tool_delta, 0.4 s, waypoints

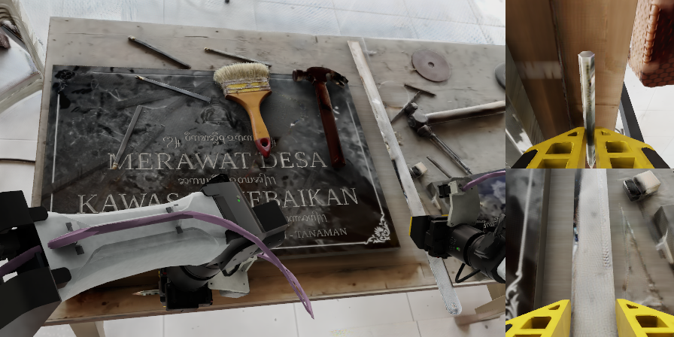R 469 674 336, -11 74 66, 99 1 15, 29. L 28 689 192, -20 98 -4, 15 0 -99, 6. Camera 719, 19 84 51, 98 -22 0

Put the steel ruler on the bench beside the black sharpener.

R487503518499500500471 L506499510500502500494
